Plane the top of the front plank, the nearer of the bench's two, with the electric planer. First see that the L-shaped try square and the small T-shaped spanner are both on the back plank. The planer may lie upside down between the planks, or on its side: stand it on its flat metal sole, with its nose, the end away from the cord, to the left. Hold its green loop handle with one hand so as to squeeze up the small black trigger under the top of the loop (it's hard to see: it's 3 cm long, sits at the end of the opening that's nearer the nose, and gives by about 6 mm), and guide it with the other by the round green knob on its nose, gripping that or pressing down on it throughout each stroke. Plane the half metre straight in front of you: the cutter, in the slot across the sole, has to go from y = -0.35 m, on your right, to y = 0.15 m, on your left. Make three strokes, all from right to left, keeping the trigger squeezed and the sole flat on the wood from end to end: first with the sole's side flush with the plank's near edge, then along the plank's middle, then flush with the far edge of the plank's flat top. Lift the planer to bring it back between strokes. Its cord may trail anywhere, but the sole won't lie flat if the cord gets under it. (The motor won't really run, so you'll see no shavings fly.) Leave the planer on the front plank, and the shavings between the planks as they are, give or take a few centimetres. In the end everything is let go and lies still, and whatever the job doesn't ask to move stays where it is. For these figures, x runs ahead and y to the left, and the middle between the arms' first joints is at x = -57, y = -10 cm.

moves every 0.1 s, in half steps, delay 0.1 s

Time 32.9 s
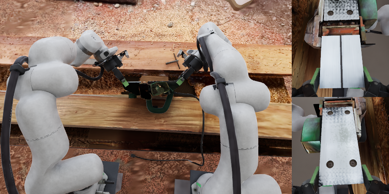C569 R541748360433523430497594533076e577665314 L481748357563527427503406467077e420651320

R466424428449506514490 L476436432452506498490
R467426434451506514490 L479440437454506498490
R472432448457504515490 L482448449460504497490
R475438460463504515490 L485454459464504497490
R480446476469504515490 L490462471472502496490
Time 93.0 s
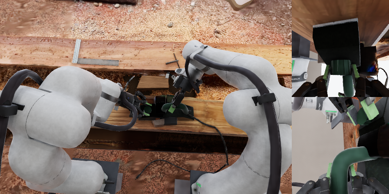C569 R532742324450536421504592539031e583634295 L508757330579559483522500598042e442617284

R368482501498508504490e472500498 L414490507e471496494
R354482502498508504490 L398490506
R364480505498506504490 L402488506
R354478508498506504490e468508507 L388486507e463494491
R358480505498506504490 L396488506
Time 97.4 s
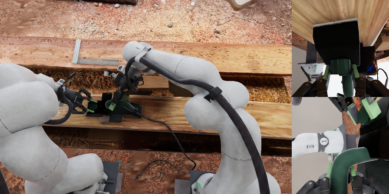C569 R461742327452536420504592539031e558651303 L437757334578561484522499598042e420618286

R430480504498506506490 L476492498495504490490
R426482500499506508490 L476494496495504492490
R422482500499506508490 L476496496495504492490
R428480504499506508490 L478494496495504492490
R432480503499506508490 L482494495495504492490
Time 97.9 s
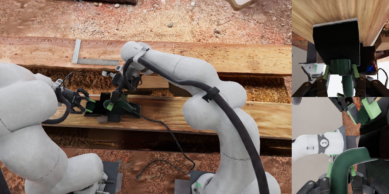C569 R458742327452536420504592539030e557653303 L435757334578560484522498598042e419619286

R436480503499506508490 L490496495495504492490
R438482501499506508490 L494498494495504492490
R440482501499506508490 L498500494495504492490
R500500500500500500490 L500500500500500500490
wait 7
R504470500500500502490 L504488500498500496490
R506440500498500504490 L508474499496500494490
R510418499498500506490 L510466499495500492490
R524384498498500506490 L526444498495500492490
R538352499498500506490 L538424497495500492490
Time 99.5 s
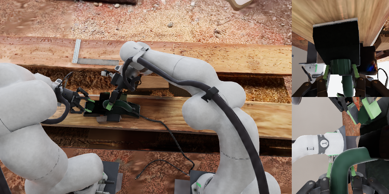C569 R458742327452536420504592539030e557653303 L434757335578561483522498598042e419619286

R534354497498500506490 L536426495493500493490
R554354494498500506490 L556428492493500493490
R569362490498500506490 L571436488493498493490
R565376487496500506490 L567450483493498493490
R577388486496500506490 L579462484494498494490
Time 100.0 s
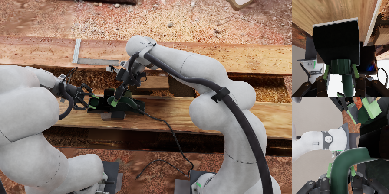C569 R466734329452537420505592540030e561647302 L442749337578560483523498597042e423616281

R583398487499500508490 L583472485494498496490
R592404491499500508490 L591478489494498496490
R598408492499500508490 L598480492
R600408494499500508490 L600482494
R598408494501500508490 L600482494
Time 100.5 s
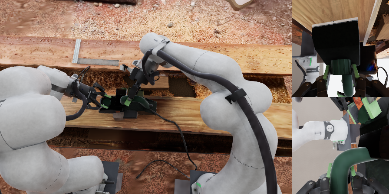C569 R482732329452536420505592538030e569641299 L459747337580558482523498597042e427614278

R568408493501500508490 L570482492
R568408493501500508490 L568482493
R570408492501500508490 L572482494
R584408495501500508490 L584482495
R566406495501500508490 L568482495
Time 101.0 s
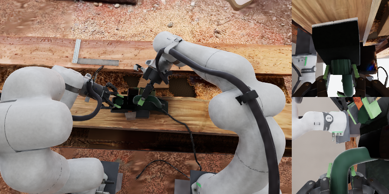C569 R499732330453536420505592538030e575637298 L476747338580558482523498597042e432614277

R572406494501500508490 L572482496
R574406494501500508490 L576482496
R584408495501500508490 L586484497
R566408495501500508490 L566484497
R570408494501502508490 L570484498
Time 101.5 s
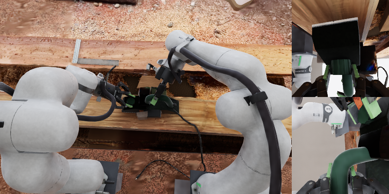C569 R514732330453536419504592538030e579635296 L490747338580558483522499597042e436613277

R574408498501502508490 L574484500
R586408501501502508490 L587486505
R568408501500502506490 L571486504
R572408502500504506490 L575488506
R576412502500504506490 L579490508
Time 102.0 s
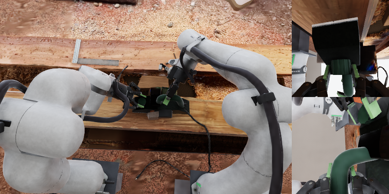C569 R526731331453535419503592538030e583634295 L502746338579559483522499598042e439614277

R589414503500504506490 L591492511
R570414502500504506490 L573494508
R575414504500504504490 L579494510
R579414504 L583496511
R591414505 L593496513
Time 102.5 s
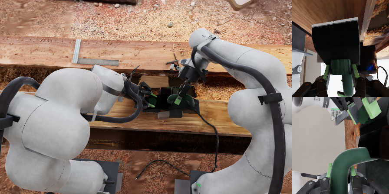C569 R541731331453535419503592538030e588634295 L517746338579559483522499598042e443615279

R573414504 L575494512
R577414506 L579494514496502496490
R581414510 L583496515
R591414511 L596496516
R573414510 L576496516
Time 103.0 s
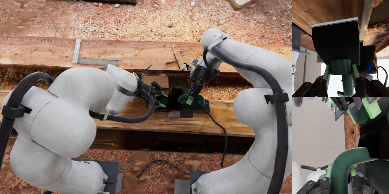C569 R554731331452535420503592538030e592633294 L530746339579559483522499597042e447616282

R579414510 L582496516
R583416511 L584498517
R593416513 L596498518
R575418512 L576500516
R579420514 L580502518
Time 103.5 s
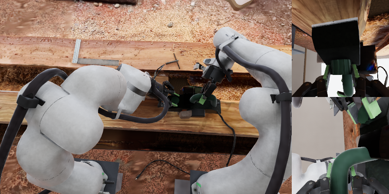C569 R570730332452536420504592539030e596634294 L546745339579558482523498597042e452619286

R583424515498500506490 L584506517
R589426515498500506490 L590508519
R597434514498500506490 L600516518
R603442514 L604524518
R579440514 L580524518
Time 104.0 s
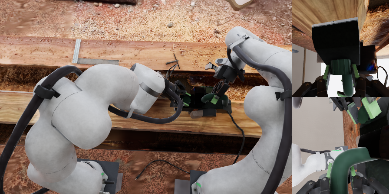C569 R584731332451536420504592539030e601637295 L561746340579559482523498597042e457623290

R565448513 L566532517494498498490
R553456514 L554540518
R541458513 L541542517
R535458511 L535542515
R525452510 L525536516
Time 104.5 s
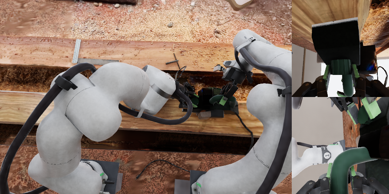C569 R593737333451535420504592538030e605641297 L570751340579559481524499597042e462629296

R517448511 L517532517
R513444509 L513528517
R511442509 L511526517
R509440509 L509524515
R509442507 L509526515
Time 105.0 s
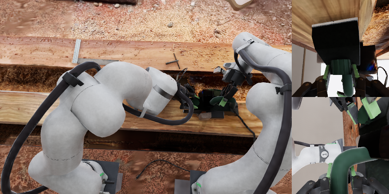C569 R594741333451535420504593538030e606644299 L571756340579559481524500597042e464632298

R509442507 L509526515
R509444507 L509528515
R509446507 L507530515
R509450507 L507530513
R508464505500498506490 L507532511
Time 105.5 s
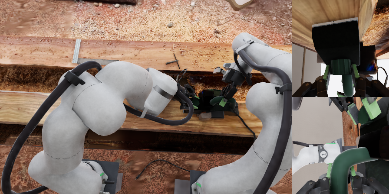C569 R595742333451535420504592538030e606644299 L571757340579558481524499597042e464633299

R506478504500498506490 L505532510
R506488502502498506490 L505532510
R506488502502498506490 L505532510
R506496502502498506490 L505534508
R506504500502498506490 L505534508
R506510500502498506490 L504536506
R506516498502498506490 L504536506
R506522498502498506490 L504538506
R506528498502498506490 L504538504
R506530498502498506490 L504538504
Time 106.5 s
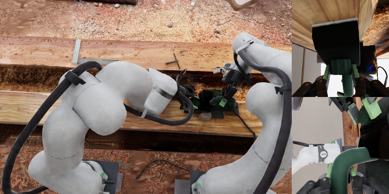C569 R595742333451535420504593538030e606644300 L571757340579558482523499597042e464633300

R506530498502498506490 L504538504
R506530500502498506490 L504538506
R506530500502498506490 L504538506
R506530500502498506490 L504538506
R506530500502498506490 L504538506
R506530500502498506490 L504538506
R506530500502498506490 L504538506
R506530500502498506490 L504538506
R484516505502500506490 L487524507
R461502511502500506490 L467508513
R435490513502500506490 L447492514
R413478519502502506490 L429478514
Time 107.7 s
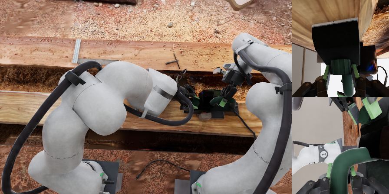C569 R594742333451534420504593537031e606644300 L571757340580558482523498597042e464633299

R395478516502502506490 L415480515
R389480511502502506490 L413482511
R388480505504504506490 L418482509
R394480504504506506490 L418478509
R394482500504506506490 L422480506498504496490
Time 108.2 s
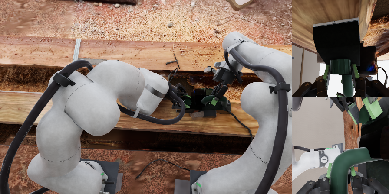C569 R582742334453534419503593537030e602644301 L559757341579559483521500598042e459629298

R396480504504506506490 L426482506498504494490
R394482502504506506490 L428484506500504494490
R394480502504508506490 L422480508500504494490
R378482502504508506490e467470485 L410482509500504494490e463476483
R362482505504508506490 L392480509500504494490
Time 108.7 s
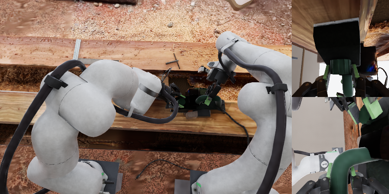C569 R575742335453534419503593537031e599643301 L552757342579559483521500598042e456627296

R366482501504506506490 L394480508e458472475
R364480505503508508490e463478489 L384476509500506494490e454470474
R352480508505508508490 L370474510500506494490
R366480507505506508490 L384476509
R380478508505508508490 L400476504500504494490e460476477
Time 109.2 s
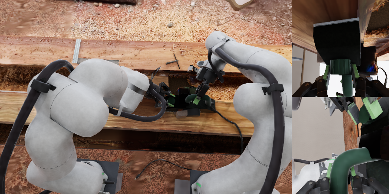C569 R562742335454535418504593537030e595642301 L539757343579559483521500598042e452624295

R366478507503510508490e463482491 L392478505500504494490
R362480505505508508490 L390480505
R348480504505510508490e455482492 L382482503e458476477
R356480508505510508490 L384482503
R372480502505506508490 L404484500
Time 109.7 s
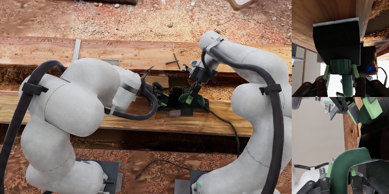C569 R550742336454535418504593537030e593642301 L527757344579559483522500598042e448623293

R384476505505508508490e463484493 L414482501e470484480
R370476508505508508490 L398482502
R377474512502506506490 L402482502
R389474511503506508490 L416484501
R391472517503508508490e470498500 L414480501498504496490e469488486
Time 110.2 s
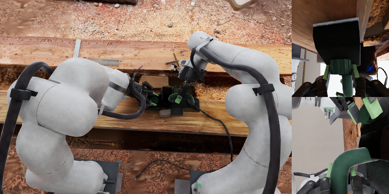C569 R541742336454535419504592538030e588642302 L517757344579559483521499598042e444621292

R373474514501508508490 L400482502498504496490
R374474510501506508490 L404484500498504494490
R384476507501506508490 L417486497
R395474514501506508490e470504502 L424484500
R387474515501508508490 L420486500
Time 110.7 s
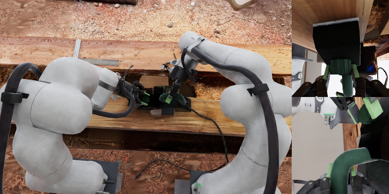C569 R527742336453536419504592538030e584643302 L504757344579559482523500597042e440620291

R389474517501506508490 L418484501
R393472521501506508490 L416482501e473492488
R385472517499508508490 L414484501
R385474515499506508490 L418486499
R393474517499506508490 L426488498
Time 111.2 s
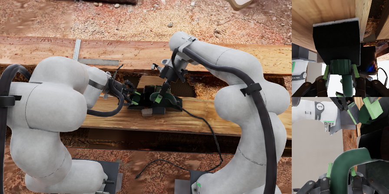C569 R514742337453537420505592539030e580644303 L491757345579559482523500597042e436620290

R395474516499506508490 L432490497
R395474518499506508490 L430488498
R391474517499506508490 L430488498
R387476513499508508490 L430490498
R389472519499508508490 L428490498
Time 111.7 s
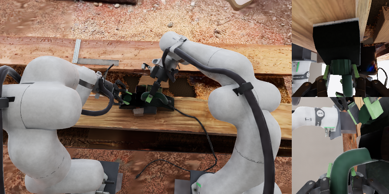C569 R504742337454537419504592539030e576647305 L481757345579559482522499597042e433619290

R377474520499508508490e463526511 L420492500
R363476519499508508490 L410494501
R367476519499508508490 L416496499
R355476516499508510490e451534512 L408498501e467508511
R359476517499508510490 L414500499
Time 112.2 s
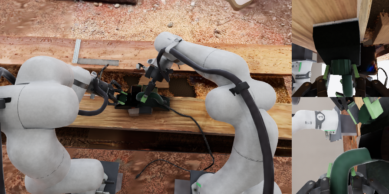C569 R497742337454536419505592539030e574648305 L474757346579559483522499598042e431619290

R367478515501508508490 L426502498498502494490
R379478516499508508490e459530509 L442504499496502494490
R373478516499508510490 L438504503496504496490
R367478519499508510490e453538510 L428502504496504496490e472514520
R349480516499510510490 L414504505496504496490
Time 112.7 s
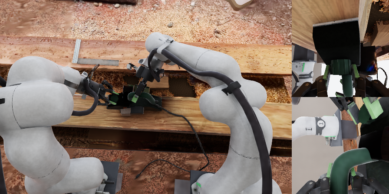C569 R487742337454537419504592539030e570651307 L464757345579559484521499598042e428620290

R349480514499510508490 L418506503496504494490
R359480513499508508490 L424504502496504494490
R367480515499510508490 L436506503495504492490
R369480513499510508490 L442508503495506492490
R389480513499510510490 L462508501495506492490
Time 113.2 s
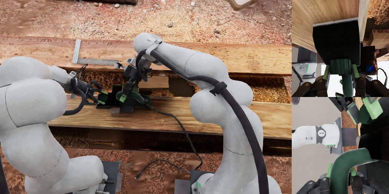C569 R472742337455537419505592539030e563657308 L449757346578560484521498598042e424620290

R391480515499510510490 L466510501495506492490
R395478518499510510490e462544505 L468510501493506493490
R385478517499510510490 L462512499494506494490
R393478519499510510490 L466510499494504494490
R391476521499510510490e458546505 L460510497494506494490e480522528
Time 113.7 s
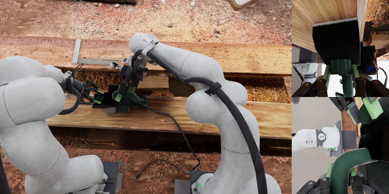C569 R468742338455537419505592539030e561660308 L445757346579560484521498598042e422621292

R385478517499510510490 L458512497494506494490
R387478517499510510490e456546502 L458510497494504494490
R383478517499510510490 L456512496494504494490
R385476517499510510490e454548502 L459514495494504494490e478522528
R381478518499510510490 L454512496494504494490
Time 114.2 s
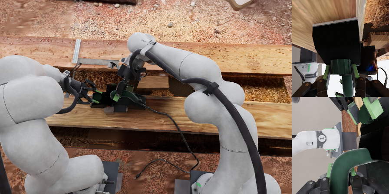C569 R465742338455537419505592539030e560662309 L442757347579560484521498598042e421622292

R391476519501510510490e456546500 L457508493494504494490e478520526
R393476521501510510490 L459508493494504494490
R397474522501510510490e458540499 L461508493494504494490
R399474522501510510490 L465510493494504496490
R411476517501510510490 L477510490494504494490
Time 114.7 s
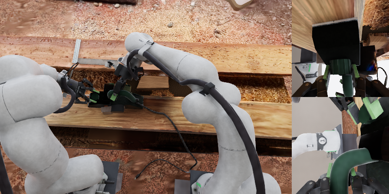C569 R461742339455536418505592538030e558664309 L438757348579560485521498598042e420622293

R500500500500500500490 L500500500500500500490
R500500500 L500500500
hold
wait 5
R500500500500500500540 L500500500500500500531
R500500500500500500540 L500500500500500500531
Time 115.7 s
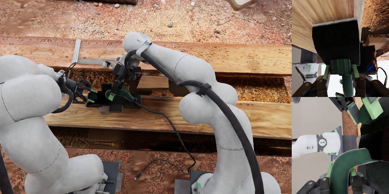C569 R459742339455536418505592538030e556666309 L437757348579560485521498598042e419623293

R500500500500500500540 L500500500500500500531
R500494500500500502534 L498500500500500500524
R502496502502500502526 L494502498500498500516
R502498502502500502517 L492502499500498500507
R502500500500500500509 L492502499
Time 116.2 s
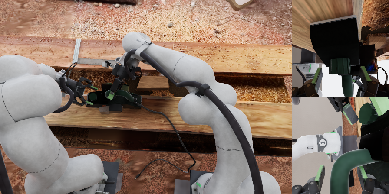C569 R459742339455536418505592538068e556666309 L438757348579560485521497598073e420623293

L492502499
R502504500 L494502498
R502504500 L496502498
R502504500
R502504498
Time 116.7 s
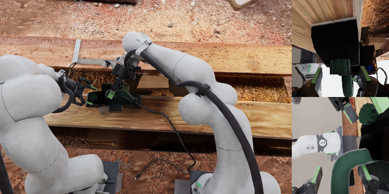C569 R459742339455536419505592538072e556666309 L437757348579560485520497598073e419623293

R502504498
R502504498
R500504498
hold
R507496511 L488492501
R514490527 L476482502
R526480548 L458466505
R533474566 L444450508
R540466569 L435430509
R543464565 L430416508498506500500
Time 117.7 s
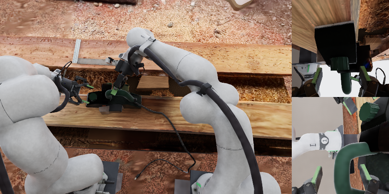C569 R464738344454535418503593538072e558667310 L431755349579560488518496598073e418622292

R534472551 L444426504496506500500
R547460536 L440414503492504501500
R562448525502500494500 L436402501492504501500
R581430514502500494500 L426390502490504501500
R594412502504500494500 L420382502490504501500
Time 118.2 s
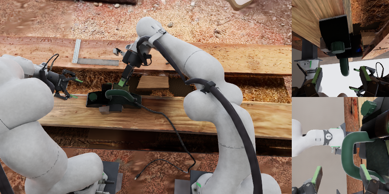C569 R473730352454534418502593537072e562667311 L420741352579560489519494598073e416620287

R594412492503500492500 L428394502490504503500
R585420483503500492500 L436408501490504503500
R557450479504498494500 L460440497490504503500
R530476480504498494500 L477466494490504503500
R511496481504498496500 L489484489488504503500
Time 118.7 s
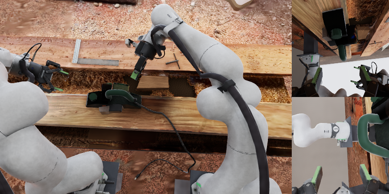C569 R488716353453534418503593537072e570656309 L409725354579560490518493598073e415618283

R503506484 L495490486488506501500
R501508490 L495490486488506501500
R502504494 L495492488488504501500
R502502498506500498500 L494494494492504503500
R500502502506500498500 L494498498494502502500
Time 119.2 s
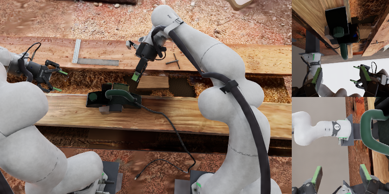C569 R489716351455534418503593537072e570654308 L408723353579560486520496598073e415618283

hold
R498504502
R498504502 L502504502
R498504500 L502504502
hold
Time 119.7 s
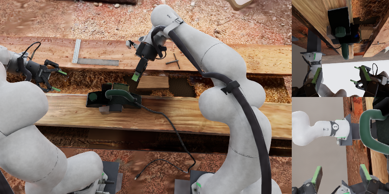C569 R489716351455536418504592539072e570652307 L407723353579560485520498598073e415618283

hold
hold
hold
hold
hold
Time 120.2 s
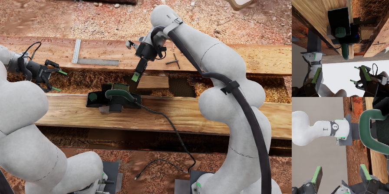C569 R489716351455536418504592539072e570652307 L408724353578560485521498598073e415618283

hold
hold
hold
hold
hold
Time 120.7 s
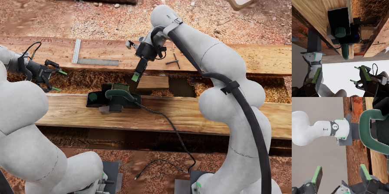C569 R489716351455536418504592539072e570652307 L408724353578560485521498598073e415618283

hold
hold
hold
hold
